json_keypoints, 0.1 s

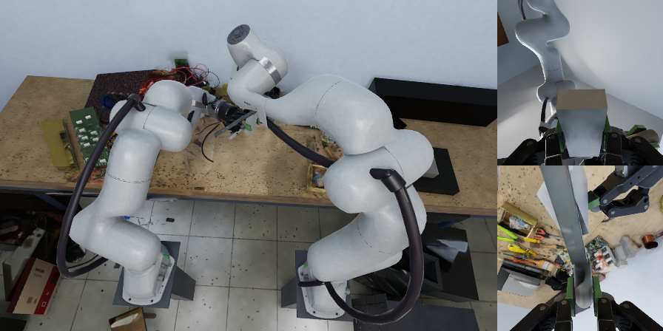R 537 -96 349, 20 -34 -92, 83 55 -2, 23. L 472 -29 283, -60 -74 31, 77 -64 -4, 42. Camera -175 -32 1109, 49 1 -87, 6 -100 2
{"right": {"points": [512.9, -54.7, 458.8, 519.5, -107.8, 349.3, 555.2, -84.3, 348.4]}, "left": {"points": [543.4, 60.2, 246.0, 495.9, -48.4, 282.3, 448.0, -8.9, 284.7]}}

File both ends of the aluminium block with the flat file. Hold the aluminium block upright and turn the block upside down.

{"right": {"points": [518.8, -62.4, 453.3, 534.3, -112.6, 345.0, 551.4, -102.1, 344.4]}, "left": {"points": [543.3, 61.1, 247.0, 480.7, -35.0, 284.2, 463.7, -21.0, 285.0]}}
